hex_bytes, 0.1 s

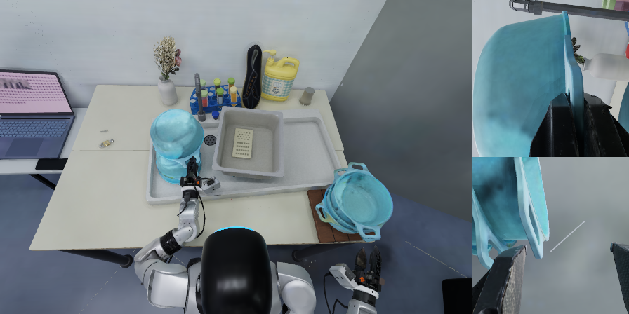R 399 656 103, 37 -2 93, 16 -98 -9, 44. L -105 671 384, -1 -11 99, 11 99 11, 5. Camera 868, 5 86 51, 100 -5 0

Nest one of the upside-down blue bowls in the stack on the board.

84183281A7EA8258EE7568358127E7871894766FFF
